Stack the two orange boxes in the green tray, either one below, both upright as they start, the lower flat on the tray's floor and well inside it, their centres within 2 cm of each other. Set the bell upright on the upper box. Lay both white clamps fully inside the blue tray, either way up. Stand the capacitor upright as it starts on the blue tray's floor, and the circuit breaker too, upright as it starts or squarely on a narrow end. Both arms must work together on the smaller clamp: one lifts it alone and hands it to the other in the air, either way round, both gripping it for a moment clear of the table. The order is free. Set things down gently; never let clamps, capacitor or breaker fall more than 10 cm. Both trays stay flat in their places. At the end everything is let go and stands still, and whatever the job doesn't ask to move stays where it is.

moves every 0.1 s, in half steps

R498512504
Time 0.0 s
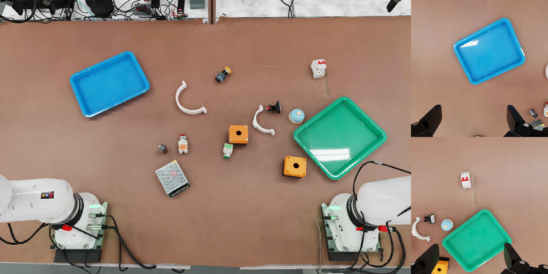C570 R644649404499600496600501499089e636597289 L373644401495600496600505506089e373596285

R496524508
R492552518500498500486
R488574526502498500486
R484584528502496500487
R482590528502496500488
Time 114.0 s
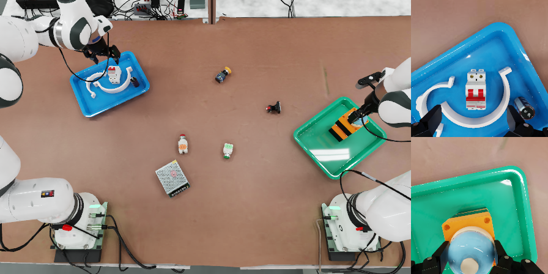C570 R644732354500600499590500543064e662600258 L384740427499600500600501498089e369615323

R498496500500500502520
R498496500500500502520
R498496500500500502515
hold
R498498498
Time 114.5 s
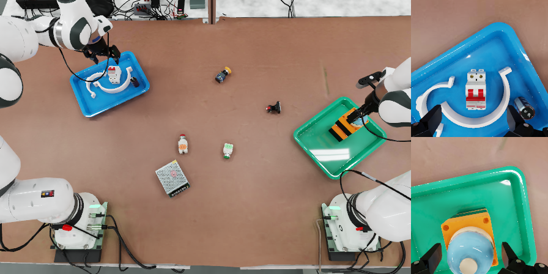C570 R644732355500600499590500543084e662600258 L384740427499600500600501498089e369615323

R496498498
R496498498
R496498498
R496498498
R498498496
R498500496
R498488496
R500476496
R500438498
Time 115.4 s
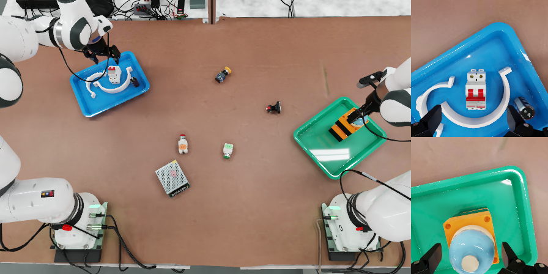C570 R644730354499600499590501543084e663601255 L384740427499600500600501498089e369615323

R500400500
R500394502502498498505
R502404502504500498505
R504440500504500498505
R504472500
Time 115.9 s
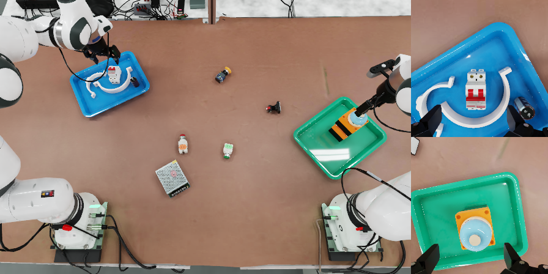C570 R644715354498600499590502544089e668605245 L384740427499600500600501498089e369615323

R504492500
R504500500
R504502500
R504502500
R506502500
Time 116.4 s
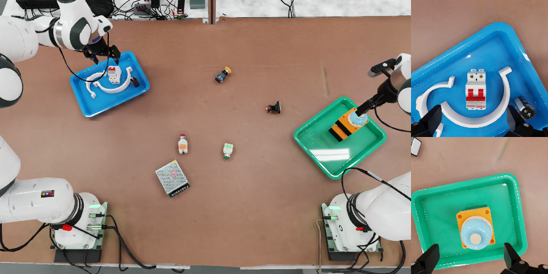C570 R643714354498600500590502544089e668606244 L384740427499600500600501498089e369615323

R506504500
R504506500
R502508500
R502508502
R502506502
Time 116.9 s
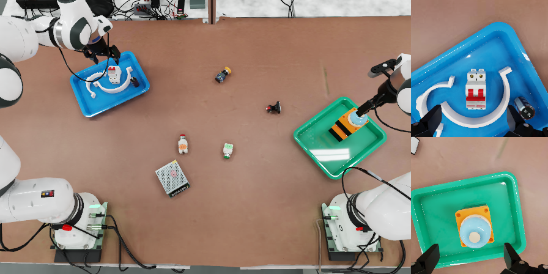C570 R644714354500600499590501544089e667606244 L384740427499600500600501498089e369615323

R500504504
R500502506
R500498506
R500498508
R500496508
